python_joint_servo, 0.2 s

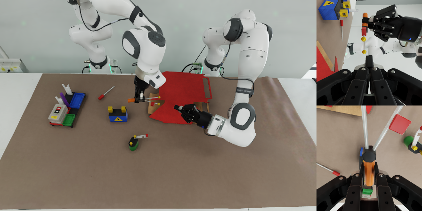R joints 18 8 19 -104 -16 104 -53, 489 -115 178, 3 -25 -97, 99 10 0, 18. L joints -1 40 -13 -87 -69 76 37, 544 75 188, -51 -86 -1, -1 0 100, 1. Camera 1059 -56 891, -60 5 -80, 3 100 4
right.servo_j([0.313, 0.147, 0.332, -1.810, -0.281, 1.820, -0.931])
right.gripper.move(0.018)
left.servo_j([-0.015, 0.694, -0.236, -1.520, -1.198, 1.335, 0.654])
left.gripper.move(0.001)

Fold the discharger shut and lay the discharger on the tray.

right.servo_j([0.345, 0.106, 0.368, -1.824, -0.264, 1.793, -0.957])
right.gripper.move(0.000)
left.servo_j([-0.059, 0.657, -0.261, -1.591, -1.251, 1.421, 0.656])
